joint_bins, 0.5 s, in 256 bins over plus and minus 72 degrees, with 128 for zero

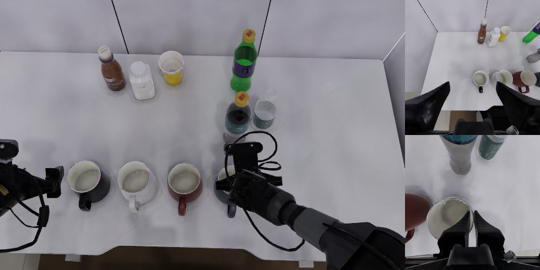R joints 47 98 -52 -32 43 63, 279 -132 93, 37 -13 -92, 6 -99 16, 8. L joints 0 48 -47 0 55 0, 227 308 264, 60 1 -80, 1 -100 0, 99. Camera 17 -29 947, 40 1 -92, 4 -100 0

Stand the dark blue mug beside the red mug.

128 129 128 127 128 129 0 128 128 128 128 128 128 255
